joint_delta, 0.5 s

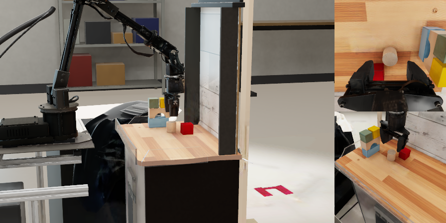R joints 12 16 19 3 54 11, 318 60 66, 2 1 -100, 4 100 1, 55. Camera -47 -1340 357, 24 95 -20, 97 -24 -1

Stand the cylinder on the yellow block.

R504516510502477498501
